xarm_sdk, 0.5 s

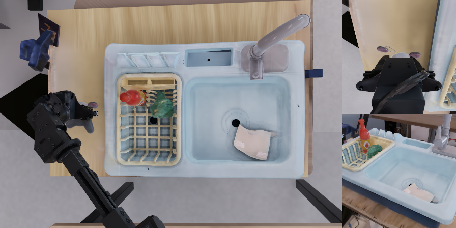R 341 267 47, -2 -1 -100, -6 -100 1, 35. Camera 348 -14 739, -2 12 -99, -5 -99 -12
arm.set_servo_cartesian([341.0, 266.8, 47.1, 179.7, 0.9, -3.6])
arm.set_gripper_position(535)

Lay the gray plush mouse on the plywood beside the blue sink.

arm.set_servo_cartesian([348.7, 275.5, 14.9, 180.1, 0.3, -3.6])
arm.set_gripper_position(0)
